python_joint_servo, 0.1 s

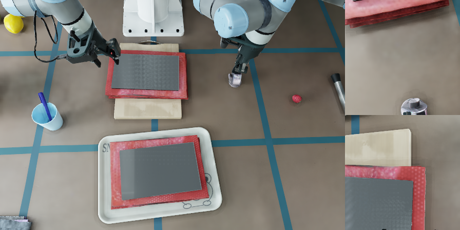R joints 26 -75 113 -72 110 78, 325 -160 95, 1 26 -96, -5 -96 -26, 66. L joints -34 -129 -97 90 -246 217, 365 287 93, 0 -7 -100, -97 26 -2, 1. Camera 850 2 799, -41 7 -91, 6 100 5
right.servo_j([0.450, -1.301, 1.981, -1.265, 1.924, 1.364])
right.gripper.move(0.066)
left.servo_j([-0.585, -2.246, -1.686, 1.574, -4.300, 3.779])
left.gripper.move(0.001)

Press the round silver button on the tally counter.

right.gripper.move(0.065)
left.servo_j([-0.607, -2.214, -1.692, 1.620, -4.304, 3.577])
left.gripper.move(0.000)
